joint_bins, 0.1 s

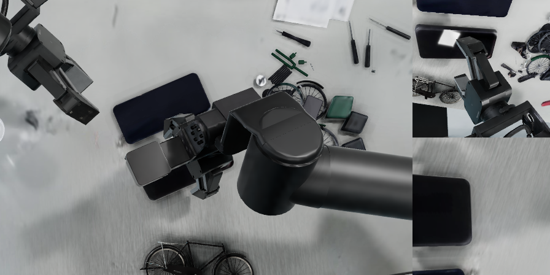R joints -28 -20 75 -108 32 53 67, 254 64 45, -11 33 -94, 94 34 0, 92. L joints -49 46 -60 -93 16 66 -96, 337 180 175, -57 -54 -62, -63 -20 75, 93. Camera 162 37 878, 15 -2 -99, -11 -99 0

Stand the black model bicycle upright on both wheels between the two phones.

123 126 133 126 129 118 131 222 127 128 126 128 130 128 130 223
